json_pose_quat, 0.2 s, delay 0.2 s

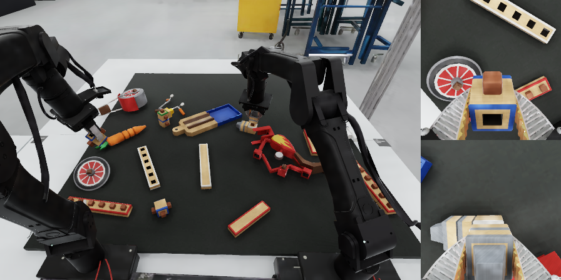R 512 -131 81, 26 -9 -96, -36 -93 0, 31. L 241 319 203, 22 -14 -97, -56 -83 -1, 31. Camera -195 -3 566, 75 4 -66, 4 -100 -1
{"right": {"position": [0.512, -0.131, 0.081], "rotation": [0.024, 0.974, -0.181, 0.135], "gripper": 0.031}, "left": {"position": [0.241, 0.319, 0.203], "rotation": [0.034, 0.948, -0.291, 0.124], "gripper": 0.031}}

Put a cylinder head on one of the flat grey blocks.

{"right": {"position": [0.509, -0.130, 0.063], "rotation": [0.032, 0.976, -0.180, 0.120], "gripper": 0.000}, "left": {"rotation": [0.034, 0.948, -0.291, 0.125], "gripper": 0.000}}
